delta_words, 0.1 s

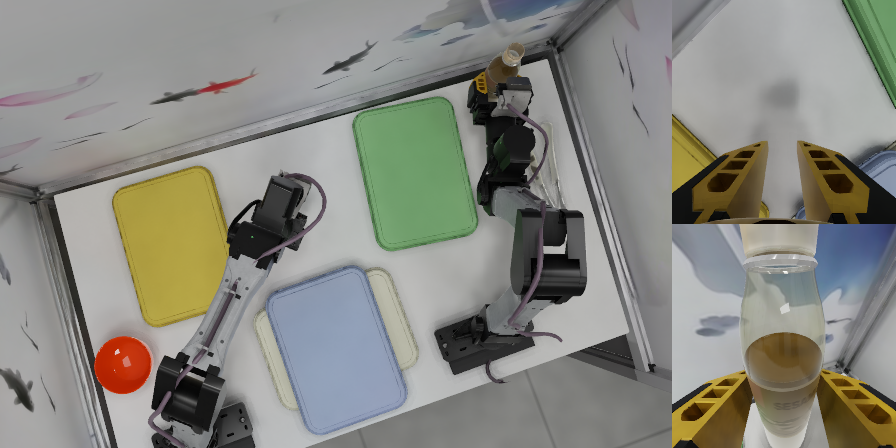R 319 1085 365, 2 16 99, 100 0 -2, 56. L -98 1129 97, 11 96 27, 93 0 -37, 27. Camera 1212, 0 100 7, 100 0 0

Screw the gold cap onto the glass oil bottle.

R up 33 away 6 tipaway 5 close 41 L right 3 up 30 away 6 tipaway 4 tipright 1 close 27
